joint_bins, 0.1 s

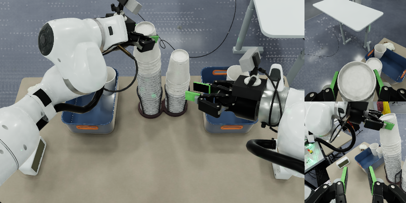R joints 40 -38 -9 -140 72 151 -63, 428 -101 452, 45 85 -27, 79 -52 -33, 44. L joints -32 5 4 -99 -42 157 50, 664 18 426, 60 -62 -50, -72 -70 0, 68. Camera 0 -4 1058, 55 1 -83, 0 -100 -2

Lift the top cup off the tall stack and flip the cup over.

128 128 128 128 128 128 128 126 128 128 128 128 127 128 129 193
